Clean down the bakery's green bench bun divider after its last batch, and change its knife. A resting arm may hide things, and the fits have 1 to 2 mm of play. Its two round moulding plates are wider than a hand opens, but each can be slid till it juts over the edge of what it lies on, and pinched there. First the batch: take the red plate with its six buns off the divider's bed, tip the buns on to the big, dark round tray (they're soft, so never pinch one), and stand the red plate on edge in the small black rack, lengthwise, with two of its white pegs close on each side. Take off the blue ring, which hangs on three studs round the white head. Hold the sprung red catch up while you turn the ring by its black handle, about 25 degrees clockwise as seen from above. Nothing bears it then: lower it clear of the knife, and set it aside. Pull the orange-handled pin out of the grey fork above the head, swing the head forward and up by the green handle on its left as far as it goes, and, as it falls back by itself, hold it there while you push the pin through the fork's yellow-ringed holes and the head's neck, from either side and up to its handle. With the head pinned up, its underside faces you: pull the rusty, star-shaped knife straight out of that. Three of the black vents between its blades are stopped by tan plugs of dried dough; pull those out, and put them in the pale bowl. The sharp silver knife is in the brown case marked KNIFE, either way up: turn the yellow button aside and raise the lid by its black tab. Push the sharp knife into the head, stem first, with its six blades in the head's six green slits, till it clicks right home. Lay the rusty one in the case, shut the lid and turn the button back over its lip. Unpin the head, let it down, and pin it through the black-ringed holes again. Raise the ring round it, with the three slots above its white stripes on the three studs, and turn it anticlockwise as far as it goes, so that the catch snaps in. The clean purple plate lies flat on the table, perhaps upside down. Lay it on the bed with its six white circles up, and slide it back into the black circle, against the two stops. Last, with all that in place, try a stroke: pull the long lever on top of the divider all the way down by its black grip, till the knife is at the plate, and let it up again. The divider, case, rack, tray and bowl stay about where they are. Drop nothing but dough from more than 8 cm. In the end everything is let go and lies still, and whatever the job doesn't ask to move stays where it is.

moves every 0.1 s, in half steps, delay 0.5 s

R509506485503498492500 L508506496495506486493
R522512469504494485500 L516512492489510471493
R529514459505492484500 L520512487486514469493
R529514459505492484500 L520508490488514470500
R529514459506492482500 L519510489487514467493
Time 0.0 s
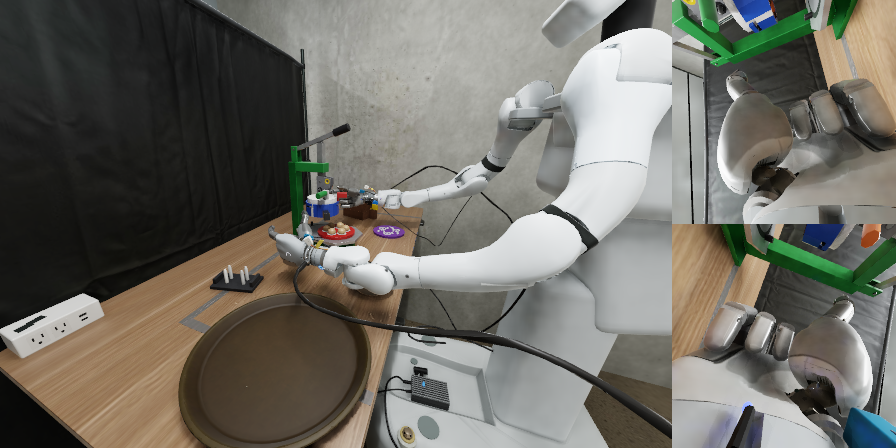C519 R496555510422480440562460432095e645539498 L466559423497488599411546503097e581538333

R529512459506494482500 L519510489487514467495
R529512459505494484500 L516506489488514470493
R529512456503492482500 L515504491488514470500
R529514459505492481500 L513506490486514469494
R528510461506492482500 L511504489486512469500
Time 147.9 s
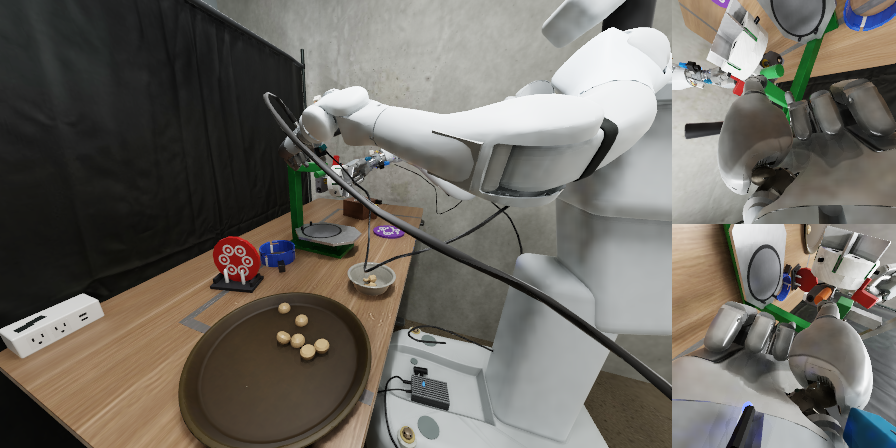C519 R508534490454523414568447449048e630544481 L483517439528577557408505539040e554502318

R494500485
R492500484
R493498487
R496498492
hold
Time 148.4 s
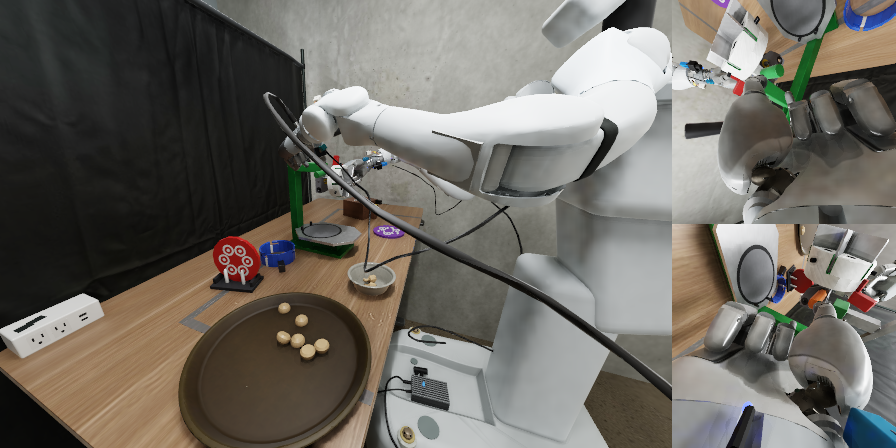C519 R505534485454521414568446451039e629543481 L483517439528577557408505539040e554502318

hold
hold
hold
hold
hold
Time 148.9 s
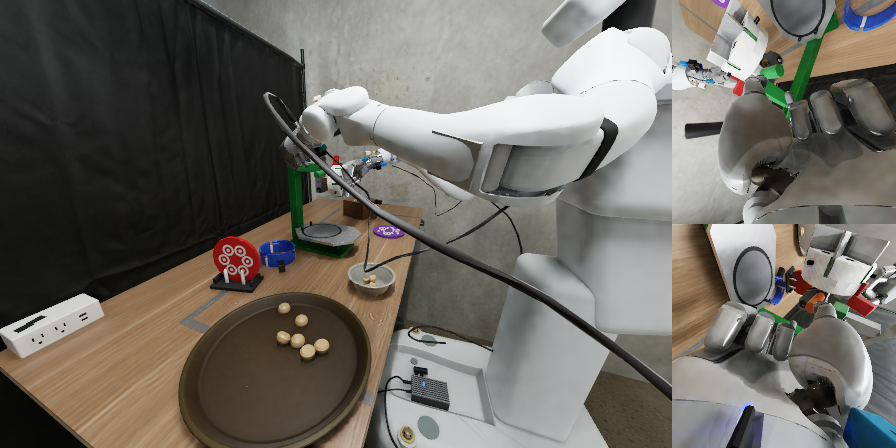C519 R504534483455521413568446451039e629543480 L483517439528577557408505539040e554502318

R491498483497498500489 L506514512
R484498465497498500489 L513528523
R488500470 L514526518
R488500473 L512524517
R487500475 L508522516500498500500
R488498470 L513524520
R493500482 L510518513
R496500489 L507510508
R495500491 L504508505
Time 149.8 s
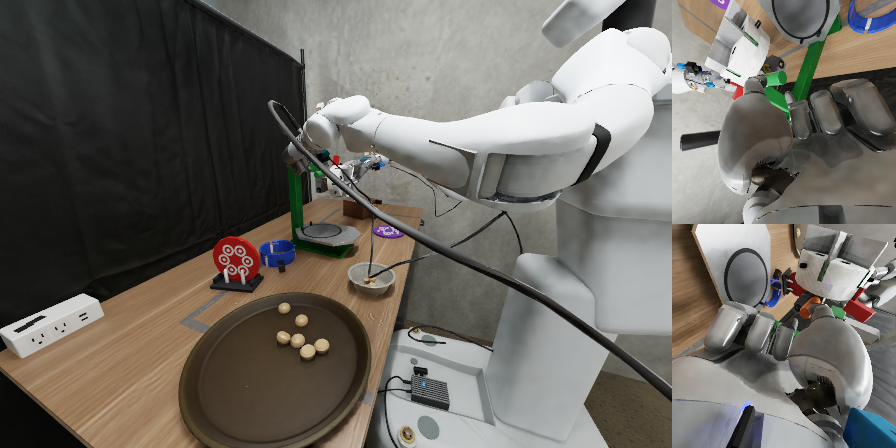C519 R502534478455521413569446452027e627543478 L485521442528577557408505539040e554504319

R496500492500500500473 L504506505500500497460
R500500497500500500473 L503504502500500497460
R501500498500500500486 L500502500500500500485
R500500500500500500486 L500502500500500500485
R500500500500500500486 L500500500500500500485
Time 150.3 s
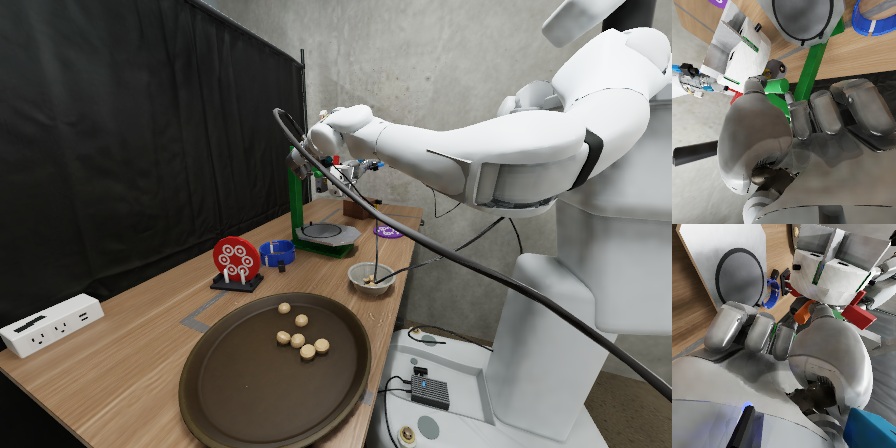C519 R500533473455521413569446452027e626543476 L486524445528577558408505538040e555506320

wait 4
L497496500
L494490501
L493488502
L493484502
L490480503
L490478503
L492480504
L493480502
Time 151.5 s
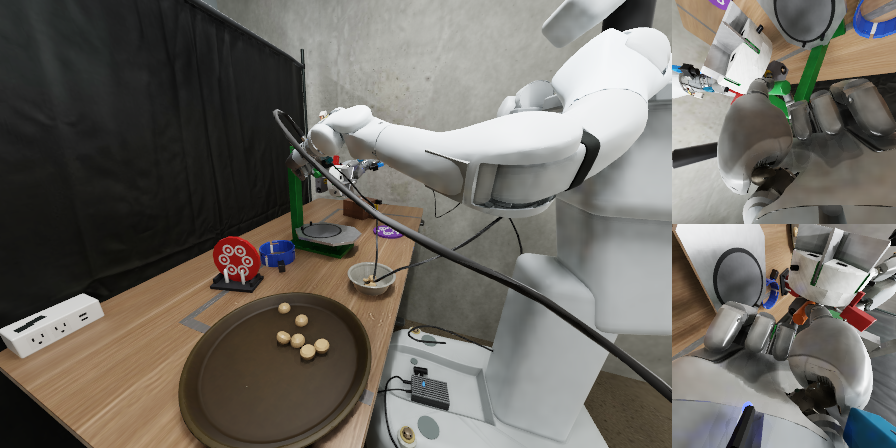C519 R499533473455521413569446452017e626543476 L487525446529577557408507538018e554506321

L493480502
L492480501
L492480501
L492480501
L492480501
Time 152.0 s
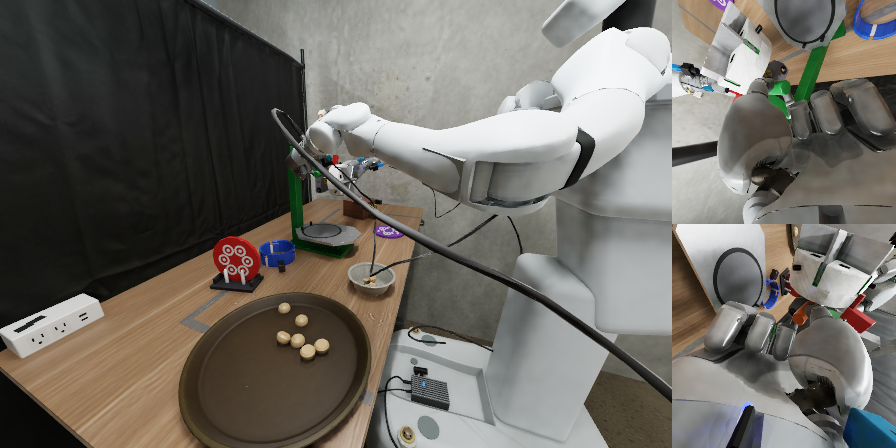C519 R499533473455521413569446452017e626543476 L486524446530577556408508538018e554505321

L492480501
R502500504 L493480502
R503500510 L492480501
R506502515 L492480501
R508502516 L492480501
R506502515 L492480501
R506502515 L492480501
R508502516 L492480501
R506502515 L493480502
R506502515 L493480502
R508502516 L492480501
R506502515 L492480501
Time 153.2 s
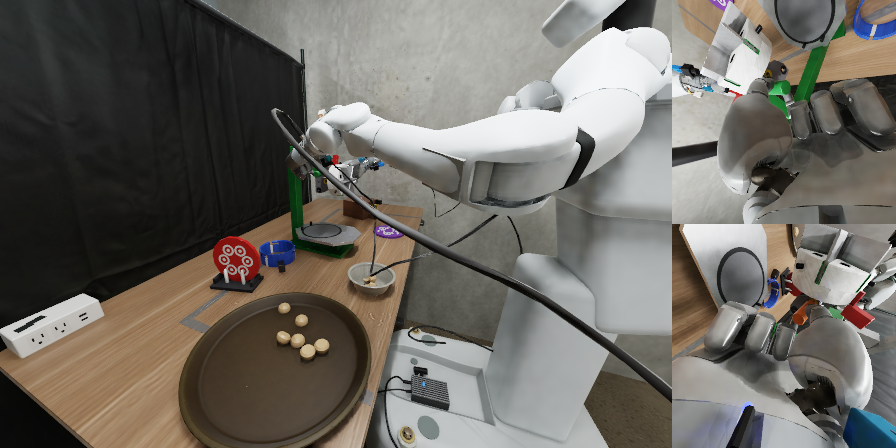C519 R501533475455520413569446452017e626543477 L486524446530577556408508538018e554505321

R506502515 L492480501
R508502516 L492480501
R508502516 L493480502
R506502515 L493480502
R508502516 L492480501
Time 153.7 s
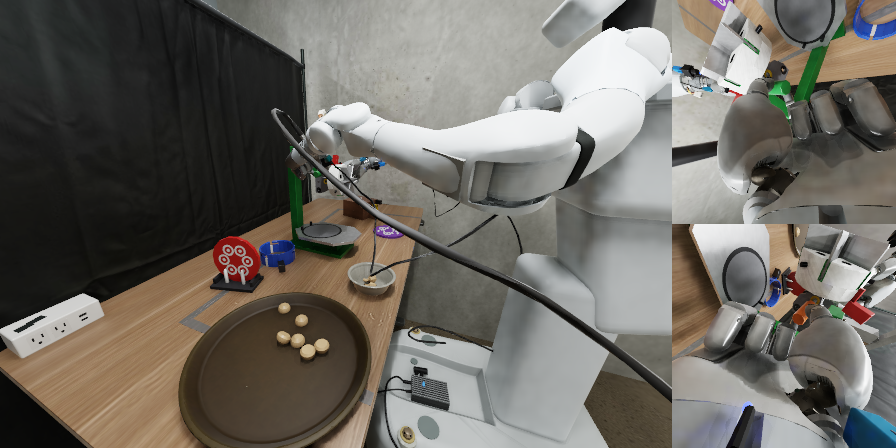C519 R502533478455520413569446452017e627543478 L486524446530577556408508538018e554505321

R507502513 L492480501
R507502513 L492480501
R507502513 L492480501
R507502513 L493480502
R504502508 L493480502
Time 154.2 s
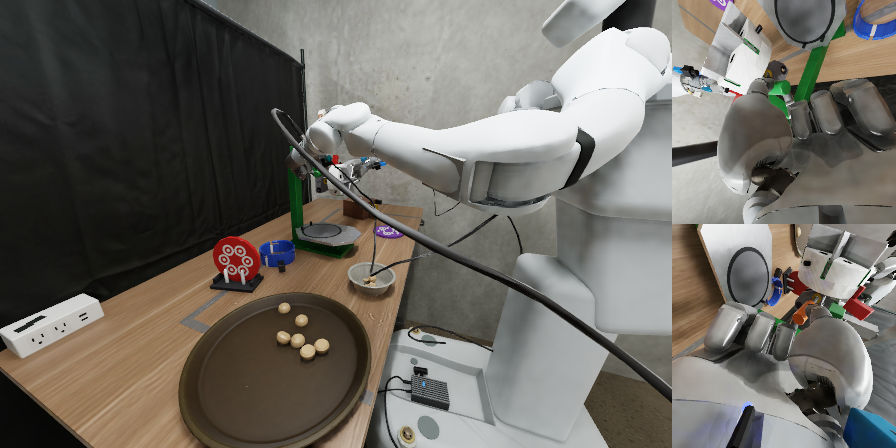C519 R503533481455520413569446452017e628543479 L486524446530577556408508538018e554505321

R503502502e507498510 L492480501
Re507498510 L492480501
R503504502 L492480501
L492480501
L493480502
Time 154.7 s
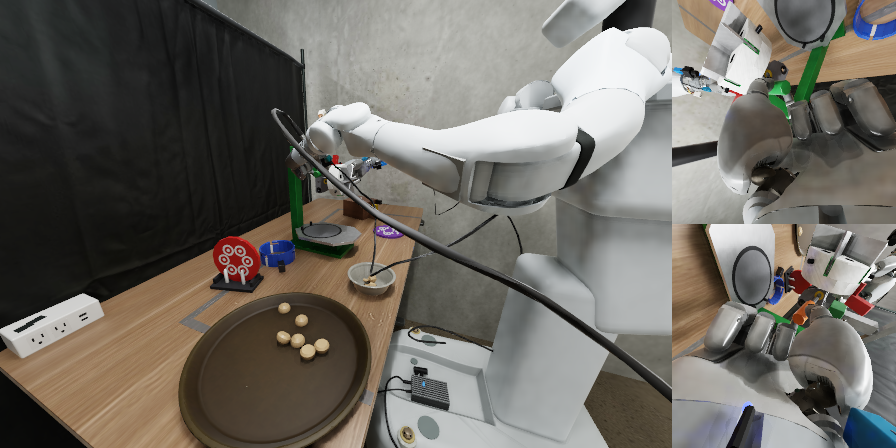C519 R505533483455520413569446452017e629543481 L486524446530577556408508538018e554505321

L493480502
L492480501
L498492499
L506502495
L513514493
L513522493
L509526495
L505528496
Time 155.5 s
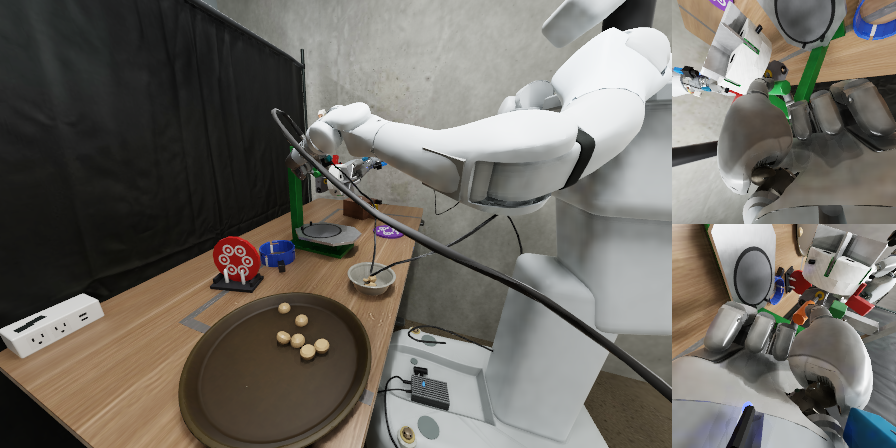C519 R505533484455521413569446452017e630543482 L486524446530577556408508538018e554506321

R493508502 L501530498
R486514505 L497530500
R481520508497498500490 L495530504
R481518508 L491528505
R485512509 L492516504
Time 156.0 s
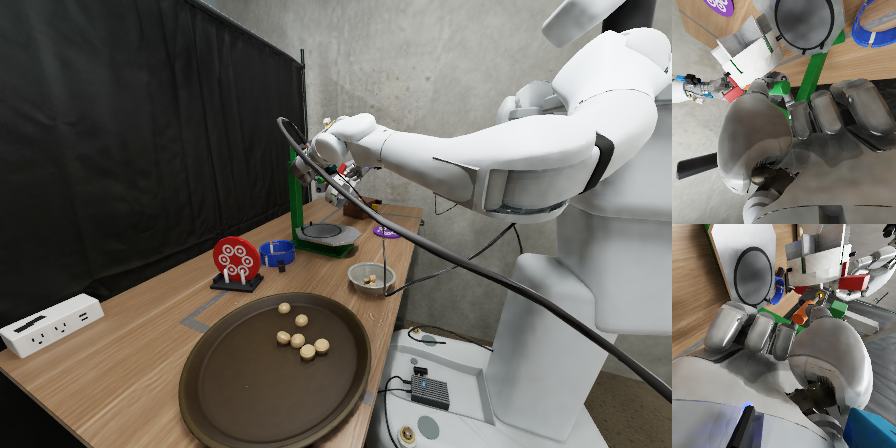C519 R505533484455521413569446452017e629543482 L489531444529577557408507538018e557508319

R487510507498500503490 L492512504
R485510506 L492512504
R488514509497498500490 L492514504
R492506507 L495508504
R491504505 L495506504
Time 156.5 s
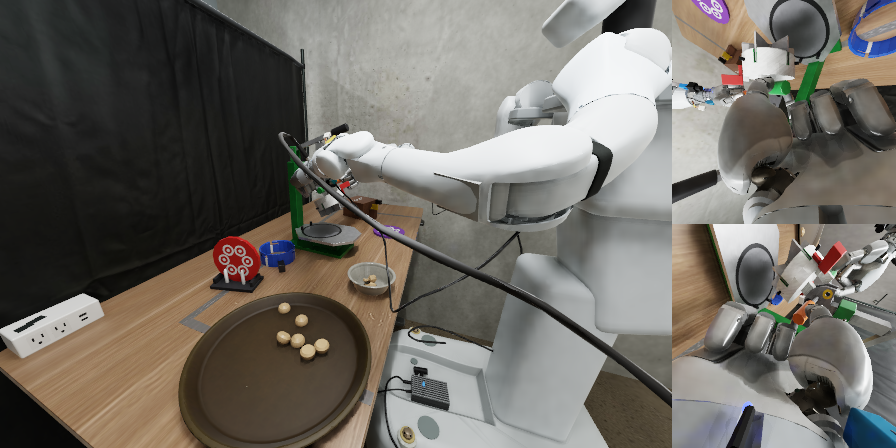C519 R502537485456520412569445453017e628543482 L489538444529577557408506538018e558510319

R490506507 L495506504
R488510509499500502490 L495508504
R490510507 L495508504
R492506507 L498504503
R496500502
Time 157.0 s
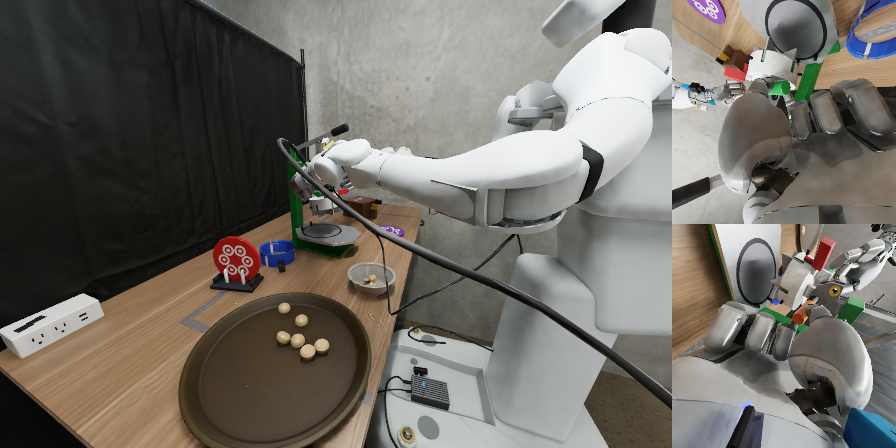C519 R500540486457518411571445455017e627542482 L487541445529577557408506538018e558511321

R496496502
R497496500
R497498500
hold
hold
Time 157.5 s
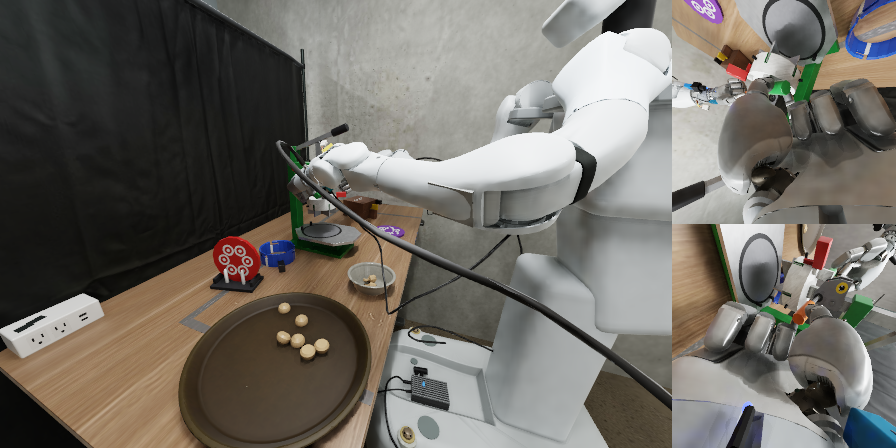C519 R499542487458518411571445455017e626542483 L486542446528577558408506538018e557512322

hold
hold
hold
hold
L500500500500500500521
L500500500500500500521
L500500500500500500517
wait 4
L492480484
L486460469
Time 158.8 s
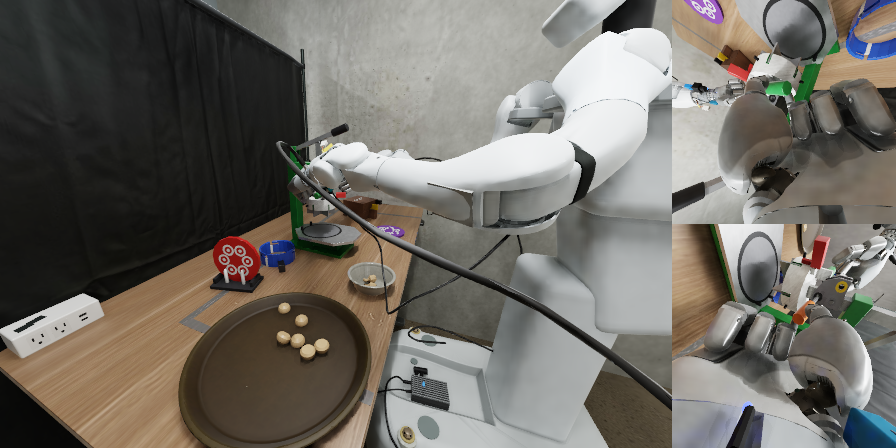C519 R498542487457517411571446455017e626542482 L486542446529577557408506538033e557512322

L471470450500490503500
L464490442499480504500
L470532444498472503500
L477552452498472503500
L490552464497478500500
L487554465497476500500
L482554461499474502500
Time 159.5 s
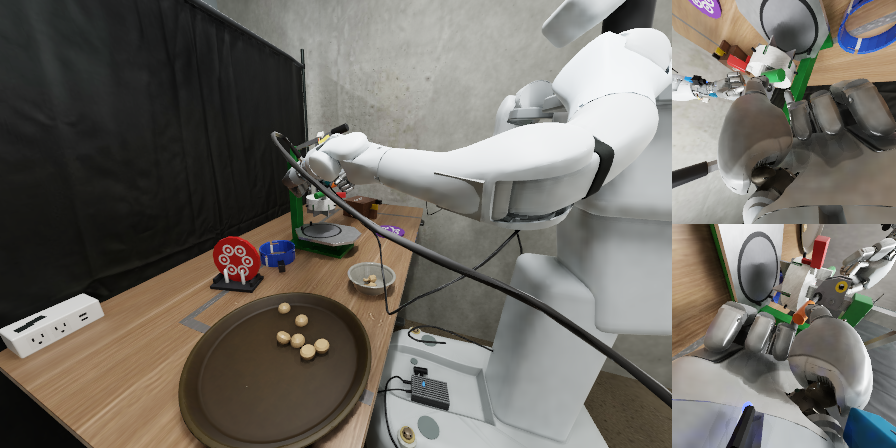C519 R498541487457517411571446455017e626542482 L482537440525577559406505534033e558509318

L487552465497478500500
L487552465497478500500
L481552463499474502500
L486550469499476502500
L488552470499476502500
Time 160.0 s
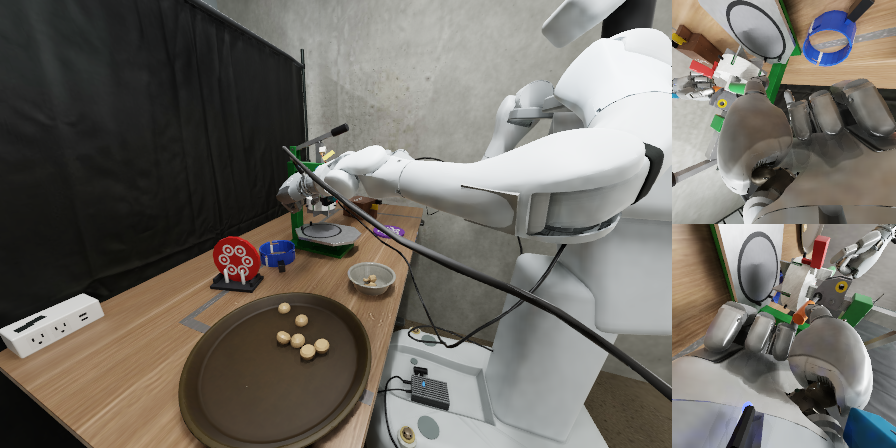C519 R498541487457517411571446455017e626542482 L475548428507578563400502509033e565512313

L486554466500474503500
L489552469500478500500
L486556466498476499500
L479556461499472502500
L486552469499478502500
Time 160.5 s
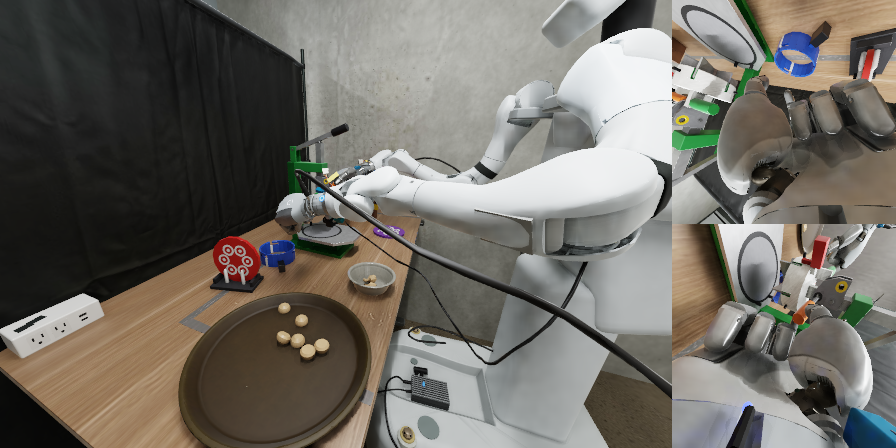C519 R498541487457517411571446455017e626542482 L470558420493579561401500489033e570517312

L486558482498482499500
L481558488498482499500
L484556495498484499500
L491534498500492500500
L492526507500498500505
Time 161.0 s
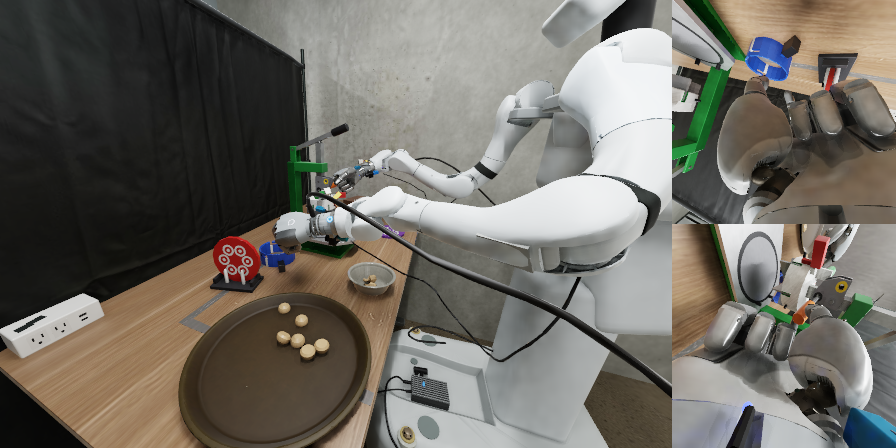C519 R498541487457517411571446455017e626542482 L465570411478578558405497468033e574524317

L491522511500500500505
L493522515
L493516512
L494514511
L495514509
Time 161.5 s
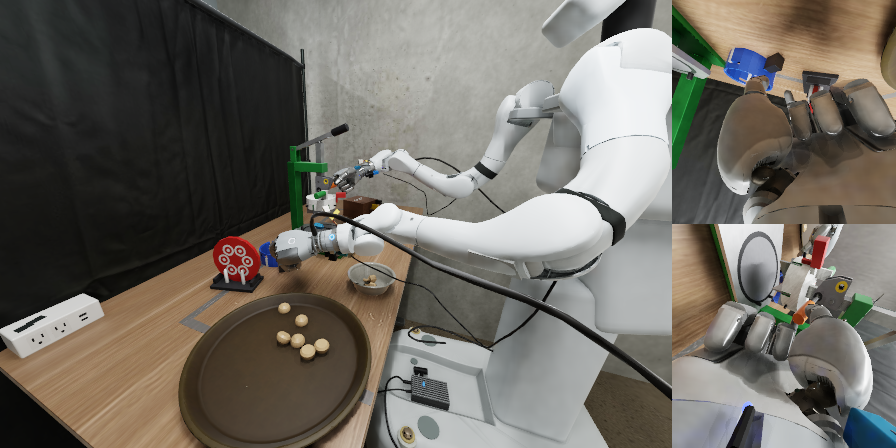C519 R498541487457517411571446455017e626542482 L462581409471579555410497457034e575530324

L497514510
L495512509
L497510508
L499504504
L500502503
